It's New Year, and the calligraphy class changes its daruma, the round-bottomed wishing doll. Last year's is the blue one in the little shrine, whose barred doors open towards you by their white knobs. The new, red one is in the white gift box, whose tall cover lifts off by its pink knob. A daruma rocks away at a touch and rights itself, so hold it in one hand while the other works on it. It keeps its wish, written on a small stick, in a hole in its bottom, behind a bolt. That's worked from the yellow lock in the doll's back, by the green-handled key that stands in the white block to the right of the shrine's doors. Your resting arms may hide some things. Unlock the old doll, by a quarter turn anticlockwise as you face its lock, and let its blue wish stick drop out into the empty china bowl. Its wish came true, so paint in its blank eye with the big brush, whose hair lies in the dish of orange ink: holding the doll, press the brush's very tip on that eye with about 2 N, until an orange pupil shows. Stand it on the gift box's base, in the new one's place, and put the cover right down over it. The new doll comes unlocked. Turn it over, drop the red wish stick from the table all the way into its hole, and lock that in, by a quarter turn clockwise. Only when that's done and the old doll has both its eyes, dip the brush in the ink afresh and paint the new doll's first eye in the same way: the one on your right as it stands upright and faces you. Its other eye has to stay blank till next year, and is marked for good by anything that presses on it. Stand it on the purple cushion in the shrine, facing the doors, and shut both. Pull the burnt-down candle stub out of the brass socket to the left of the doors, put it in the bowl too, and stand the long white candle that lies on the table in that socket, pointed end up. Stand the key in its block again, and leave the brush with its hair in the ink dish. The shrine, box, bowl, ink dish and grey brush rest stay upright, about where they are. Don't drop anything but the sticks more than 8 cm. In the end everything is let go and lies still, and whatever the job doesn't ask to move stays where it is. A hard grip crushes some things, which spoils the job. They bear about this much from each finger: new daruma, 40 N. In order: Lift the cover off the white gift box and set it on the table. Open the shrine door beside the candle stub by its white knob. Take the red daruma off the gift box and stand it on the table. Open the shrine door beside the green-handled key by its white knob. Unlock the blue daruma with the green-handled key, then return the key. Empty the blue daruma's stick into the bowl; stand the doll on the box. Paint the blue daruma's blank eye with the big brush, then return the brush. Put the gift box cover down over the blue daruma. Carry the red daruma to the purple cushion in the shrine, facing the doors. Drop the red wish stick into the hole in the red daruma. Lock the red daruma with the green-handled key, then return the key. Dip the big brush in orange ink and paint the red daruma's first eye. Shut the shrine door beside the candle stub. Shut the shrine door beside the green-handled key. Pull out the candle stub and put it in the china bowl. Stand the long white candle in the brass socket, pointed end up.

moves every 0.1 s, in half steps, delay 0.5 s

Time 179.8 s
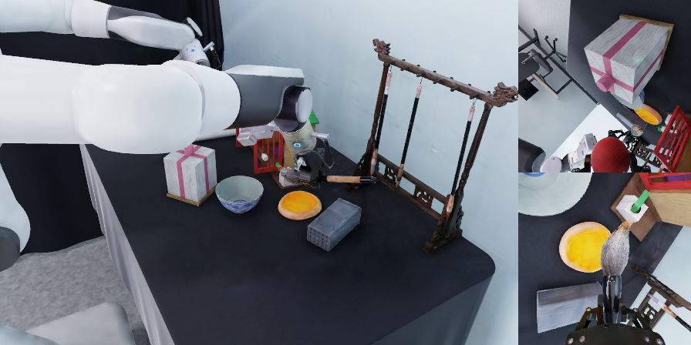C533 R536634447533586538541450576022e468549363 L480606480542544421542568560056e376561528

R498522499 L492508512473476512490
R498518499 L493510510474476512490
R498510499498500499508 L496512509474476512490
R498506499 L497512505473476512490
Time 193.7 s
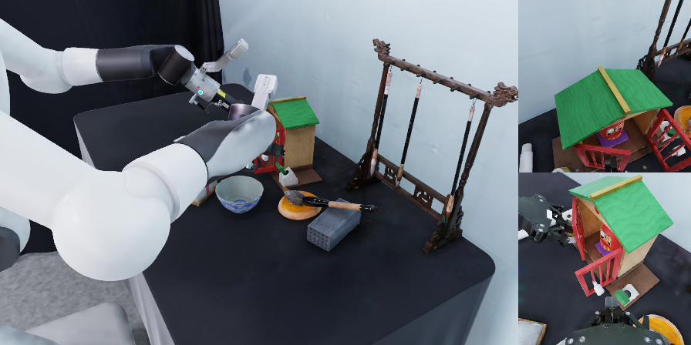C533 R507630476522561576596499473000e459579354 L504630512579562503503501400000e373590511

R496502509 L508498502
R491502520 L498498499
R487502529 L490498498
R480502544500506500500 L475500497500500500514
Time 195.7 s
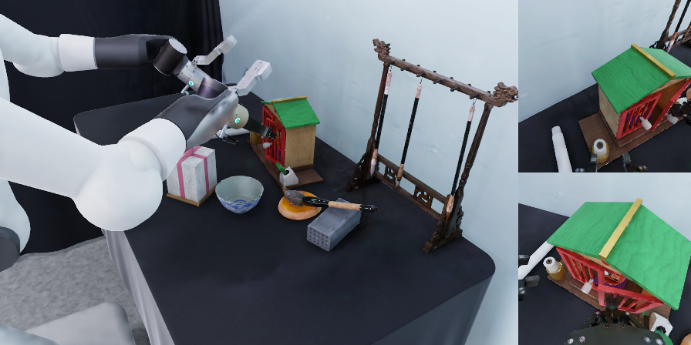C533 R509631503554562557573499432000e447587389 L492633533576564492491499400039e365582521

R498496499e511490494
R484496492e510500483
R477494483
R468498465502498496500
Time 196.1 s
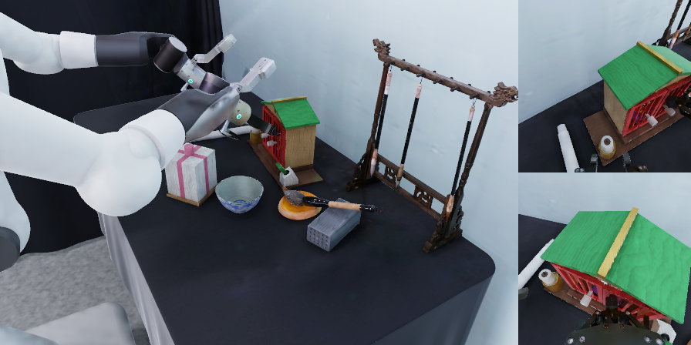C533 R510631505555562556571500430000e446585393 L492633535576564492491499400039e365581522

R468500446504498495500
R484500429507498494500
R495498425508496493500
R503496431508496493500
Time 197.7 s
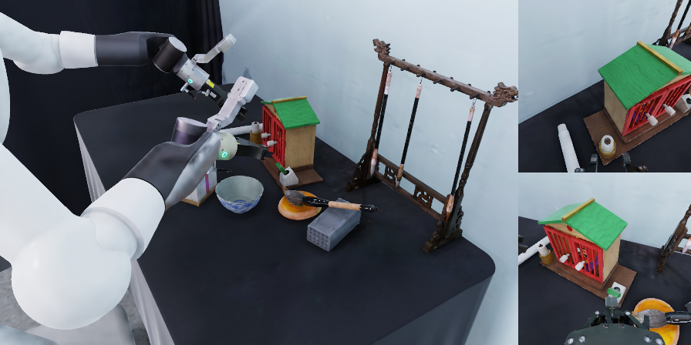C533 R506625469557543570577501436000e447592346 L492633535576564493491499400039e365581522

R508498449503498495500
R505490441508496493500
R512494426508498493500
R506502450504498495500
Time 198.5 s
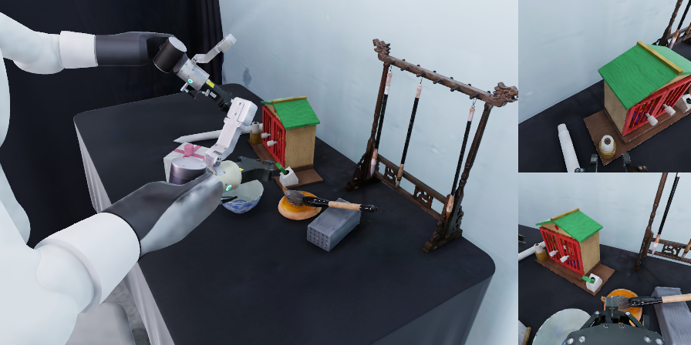C533 R509621445557528577581501441000e442583323 L492633535576564493491499400039e365581522

R505500474502500496500
R501500483
R503502484
R503498484501498498500
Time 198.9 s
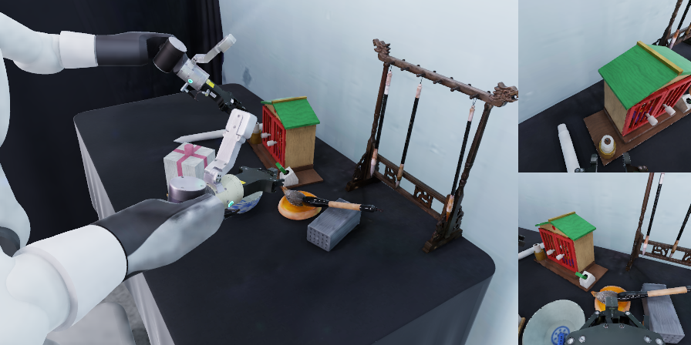C533 R509620438556524579582500443000e440579317 L492633535576564493491499400039e365581522

R503498484
R504500482501500498500
R504500486
R503502493
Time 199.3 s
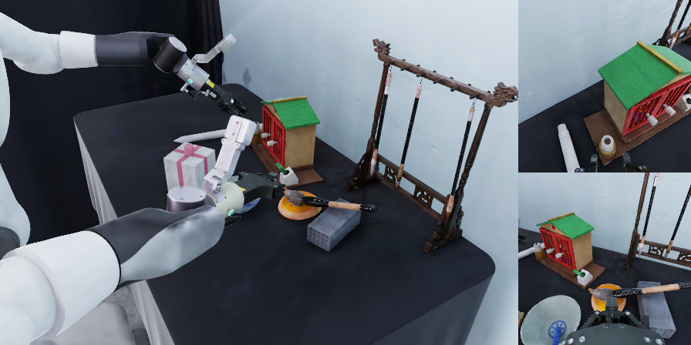C533 R510620434556523580582500443000e439577314 L492633535576564493491499400039e365581522

hold
hold
hold
L506504501
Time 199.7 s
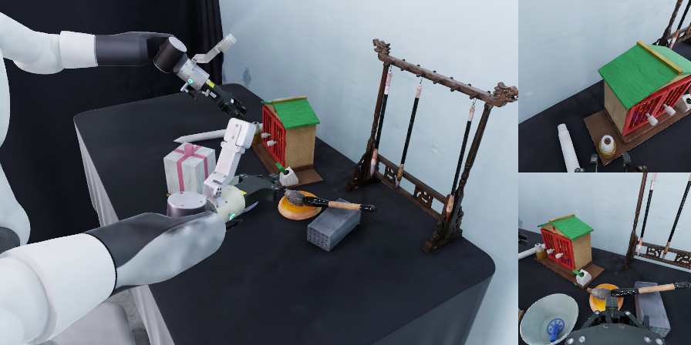C533 R510619431555521581583499444000e438576313 L492633535576564493491499400039e365581522

L511508501
L521514498
L528516497
L528518497
L525514498
L521512498
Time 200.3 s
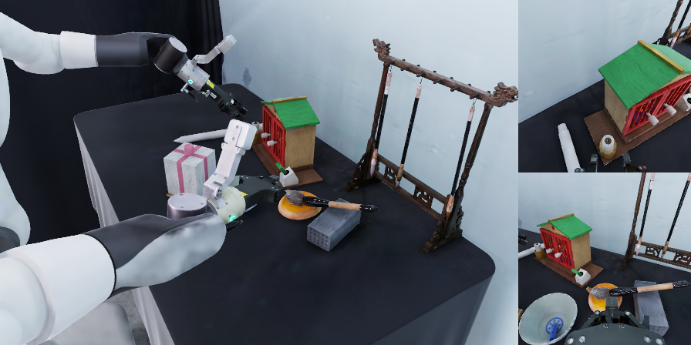C533 R510619431555521581582499443000e438575312 L492635536576564493491499400039e367581522

L516508499
L514506498
L514506498
L514506498
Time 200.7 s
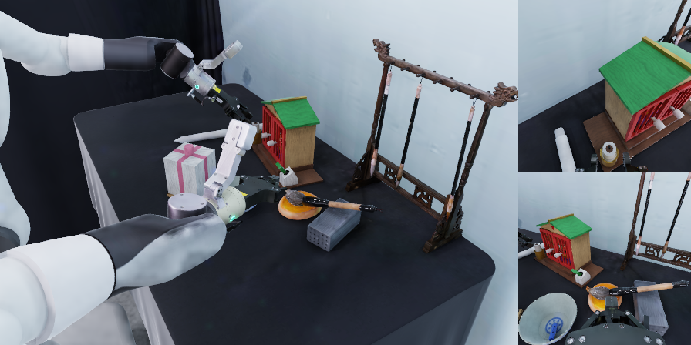C533 R510619431555521580582499443000e438575312 L496638535576564493491499400039e371582520

L512506499
L510504498
L510504498
L508500497500500500475
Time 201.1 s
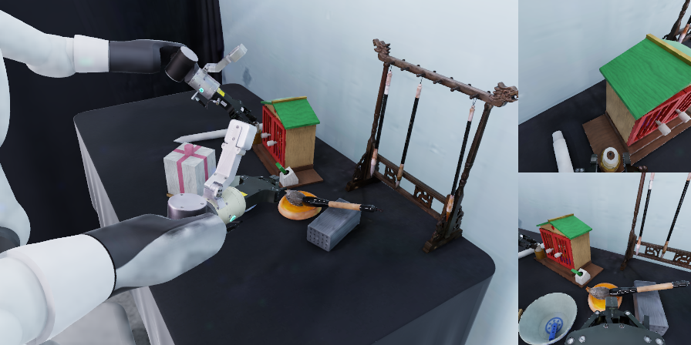C533 R510619431556521580582499443000e438575312 L499640535576564493491499400039e375581518

L505498498500500500475
L504498500500500500483
L503498499500500500492
L503498499502500501492
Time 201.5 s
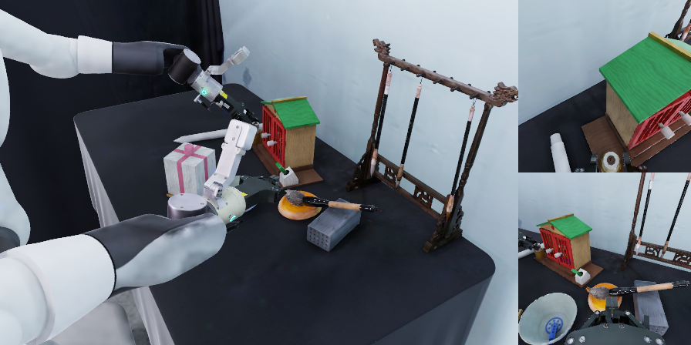C533 R510619431556521580582499443000e438575312 L501642535576564493491499400039e377581517

L503498499502500501492
hold
hold
hold
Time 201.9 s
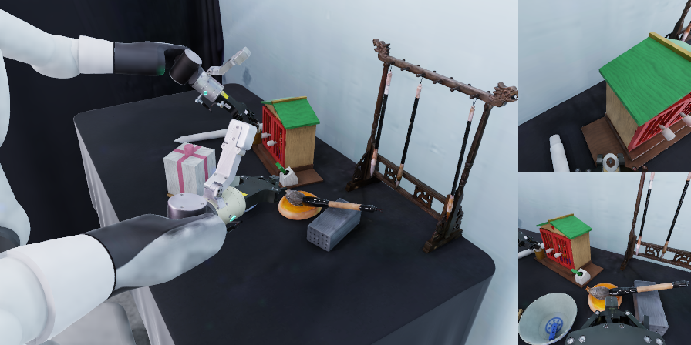C533 R510619431556521580582499443000e438575312 L501642535576564493491499400022e378581516

hold
L500494500
L500488500
L500470500
L499454502
L500444487498498499490
L499442473497496503490
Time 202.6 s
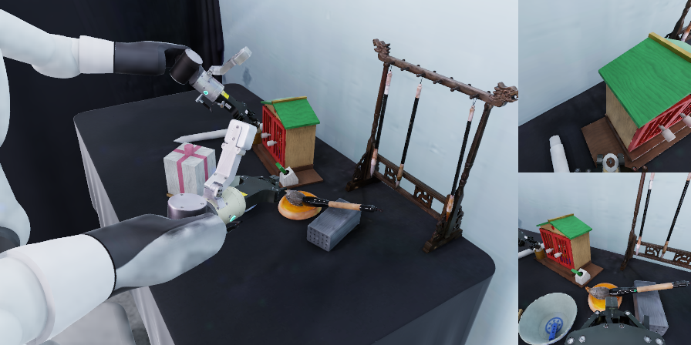C533 R510619431556521580582499443000e438575312 L502642535576565493491500400022e378581516

L497456450495494506490
L493468438493490510490
L494480440494492508490
L499486436492494507490
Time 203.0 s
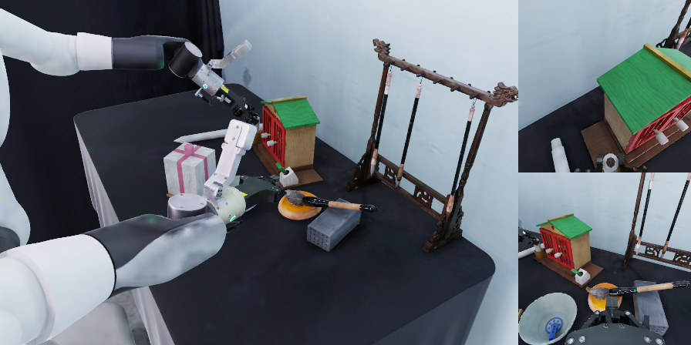C533 R510619431556521580582499443000e438575312 L502636534575565493491500400022e377580518

L494494431491490509490
L494492422491490509490
L497496444492496507490
L498496446492494507490
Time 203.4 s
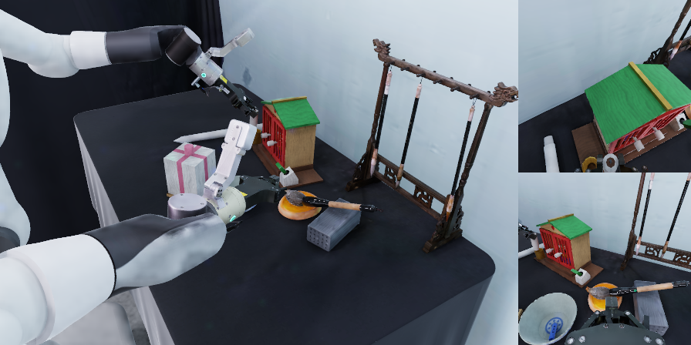C533 R510619431556521580582499443000e438575312 L500627525572570496498496400022e376582517

L494496440493490510490e519520463
L495494414490492508490e524524452
L497496448495494506490
L497500444492494507490
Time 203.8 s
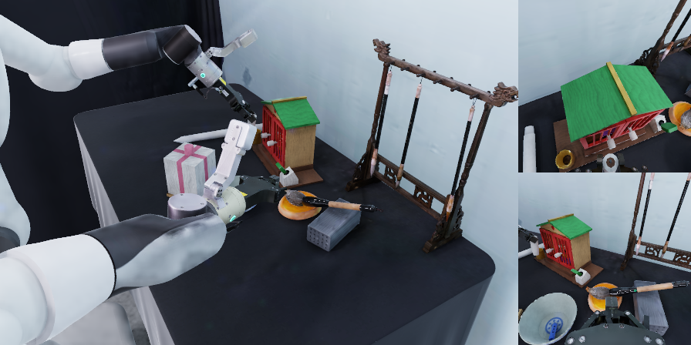C533 R510619431556521580582499443000e438575312 L500625510567574496504491401022e379588510

L493502438493490510490e520506472
L494502422492492512490
L497500448495496506490
L499504445493494506490
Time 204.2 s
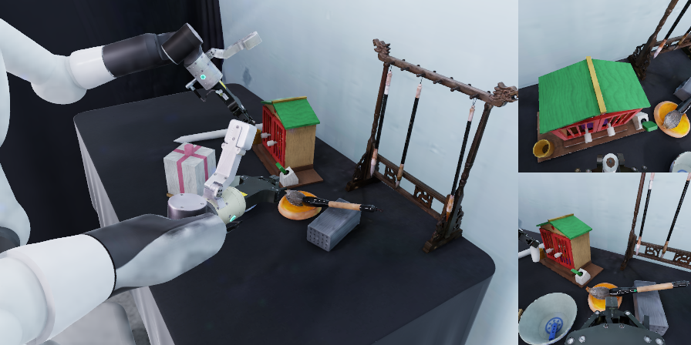C533 R510619431556521580582499443000e438575312 L498625500562579498512488401022e382591503

L493510439493488510490e518502471
L495510414490490513490e522494475
L496506456498494510490
L498504451495496506490
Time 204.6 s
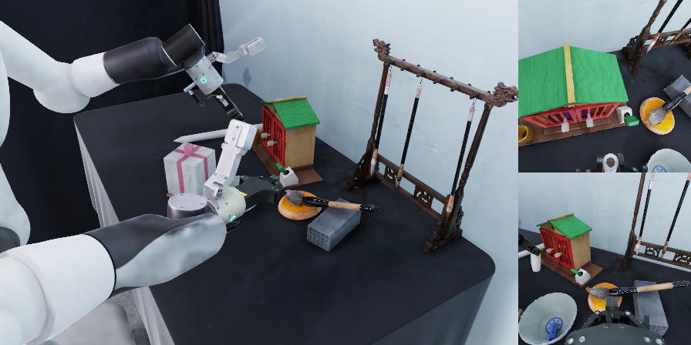C533 R510619431556521580582499443000e438575312 L497625487556583498519484403022e387593495

L494510440493490510490e518492484
L493512424491490511490e523484493
L494520440495492511490
L495528443496492509490
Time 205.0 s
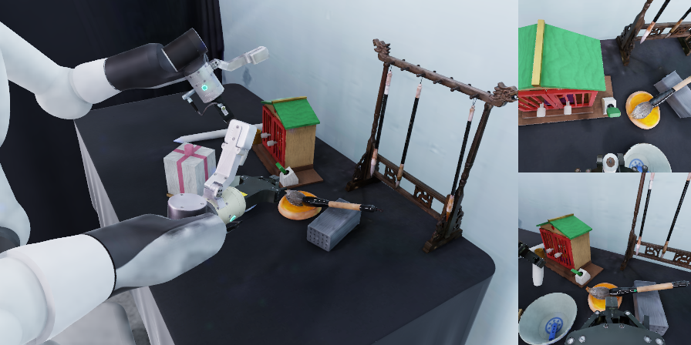C533 R510619431556521580582499443000e438575312 L496626476550586498527482405022e390594490

L497540459497494507490
L497546479e503490512
L496546494e501488527
L498538508
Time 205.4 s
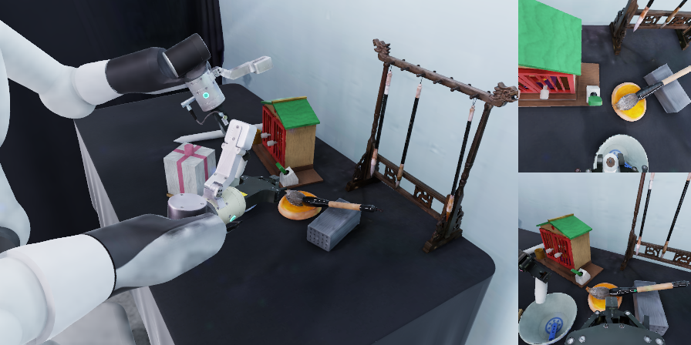C533 R510619431556521580582499443000e438575312 L495628464544590497535480408022e394592486

L499524506502500501514
L498514504
L498510504499500502514e503486521
L498506504499498502507e504486520
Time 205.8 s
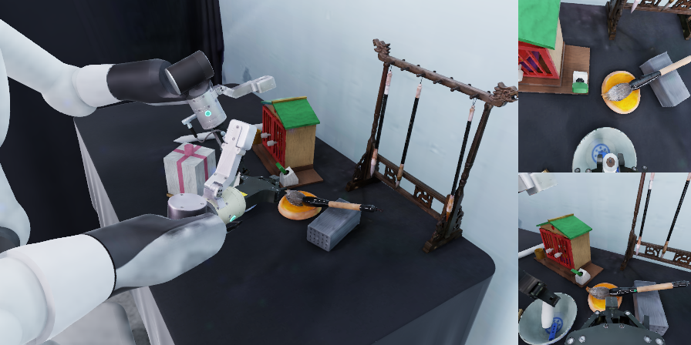C533 R510619431556521580582499443000e438575312 L494636456541591496538479410022e396591485

L500500513
L498502504
hold
hold
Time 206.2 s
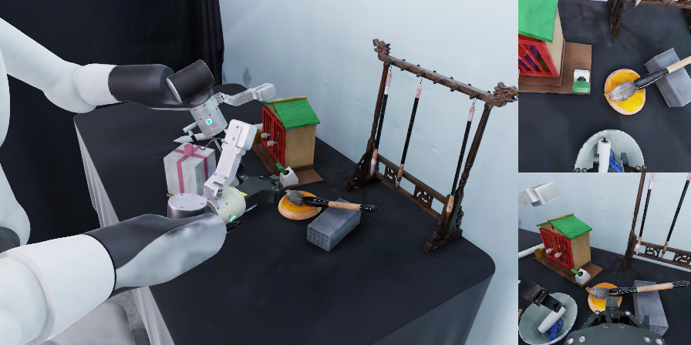C533 R510619431556521580582499443000e438575312 L494641455540591495538478410035e396590487

L499492502
L500480500
L499466511499502497500
L497458521500502496500e499472546
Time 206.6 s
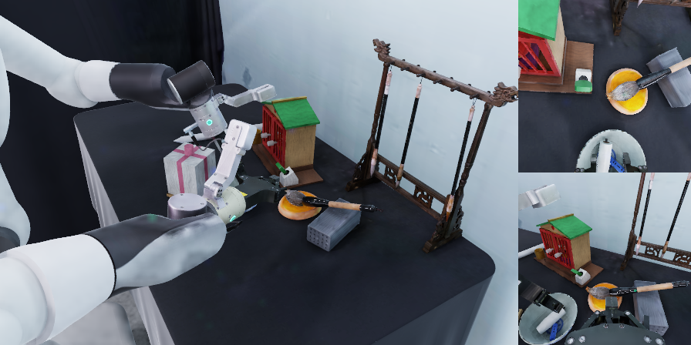C533 R510619431556521580582499443000e438575312 L495641457541591497539480410038e396588489

L492466547502502492500e484470568
L490474570505504489500
L490490550503502495500
L490504546501502494500
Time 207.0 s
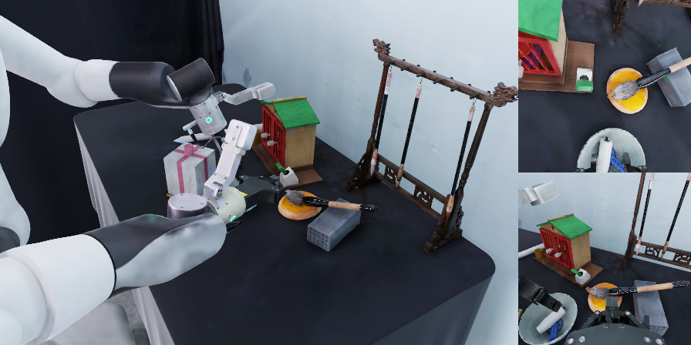C533 R510619431556521580582499443000e438575312 L494637457540591496538479410038e396587492

L485512557500504491500e459492551
L478520576502502492500e449490558
L487512551
L485512546503502495500
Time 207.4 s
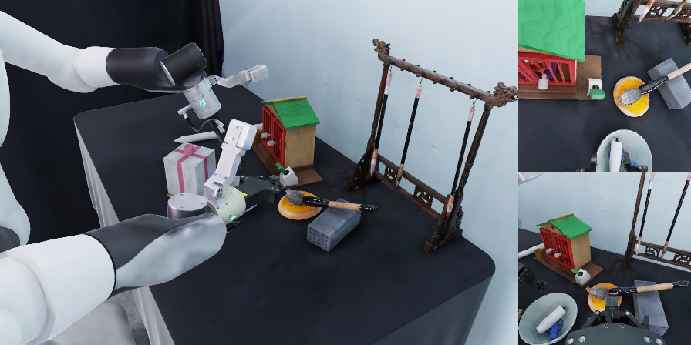C533 R510619431556521580582499443000e438575312 L492632466545589496536478409038e392584501

L484514554502504492500
L476522575502502492500
L485514548
L484512550503500499500
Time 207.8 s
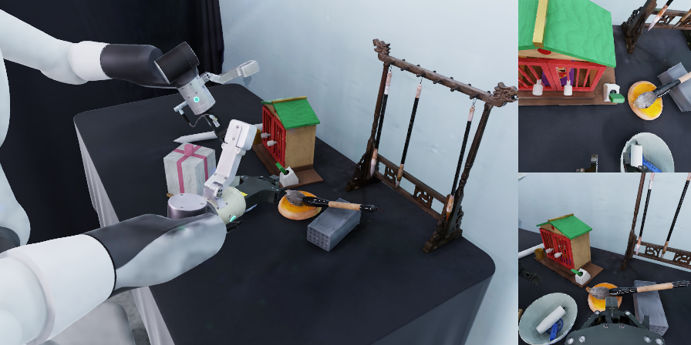C533 R510619431556521580582499443000e438575312 L490634477550587495532476408038e385583510

L485510557502502496500
L478514576504500495500
L483512552
L482510549504498502500
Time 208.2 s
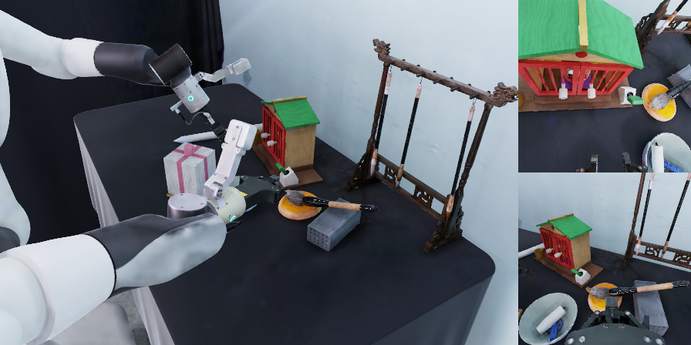C533 R510619431556521580582499443000e438575312 L487637488555584494528475407038e377583516

L479508556505500503500
L475510574508498502500
L484506550
L482504549505496503505
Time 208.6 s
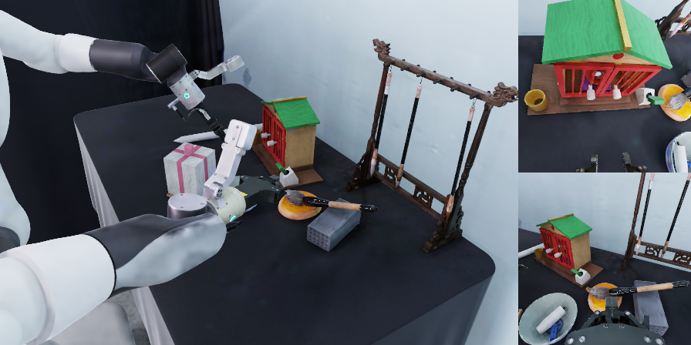C533 R510619431556521580582499443000e438575312 L483639500557582496527476407038e370580521

L477504560508496506505
L475504574510496507500
L486502549505498503500
L485502548505496503500
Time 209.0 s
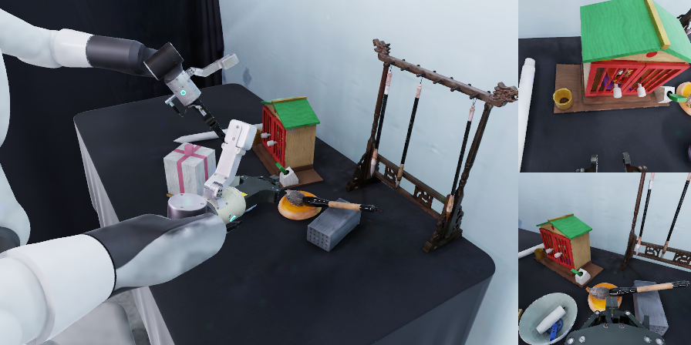C533 R510619431556521580582499443000e438575312 L480640510556583498527479406038e366578524

L477504560509496504500
L475504570509496504500
L483502547505498503500
L488500541505498503500
